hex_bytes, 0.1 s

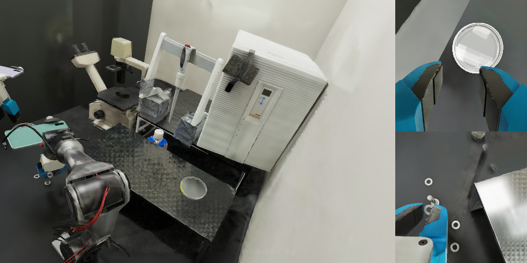R -352 698 576, -34 85 39, 74 -1 67, 16. L -636 685 813, -1 95 30, 100 1 -1, 44. Camera 782, 15 54 83, 96 -27 0

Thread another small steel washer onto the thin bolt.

800800800800800800FE1800800800800800800B83
